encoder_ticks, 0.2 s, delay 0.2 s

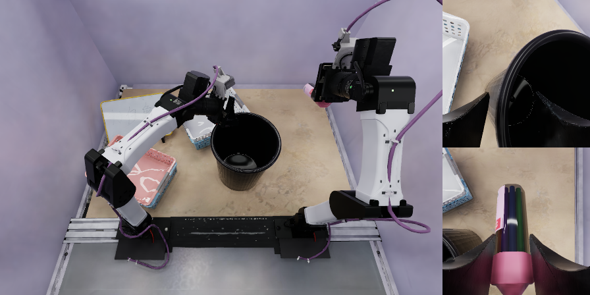R joints 0 86 121 -72 0 -1, 341 -300 390, 79 1 -61, 1 -100 0, 41. L joints -35 98 95 -31 28 -9, 336 -30 262, 32 -79 -52, -74 -55 39, 57. Camera -110 10 857, 48 -1 -87, 0 -100 0
2051,3029,3429,1225,2046,2038,41,1654,3167,3132,1690,2365,1951,57

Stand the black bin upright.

2067,3019,3420,1223,2047,2037,0,1660,3182,3194,1631,2357,1953,58
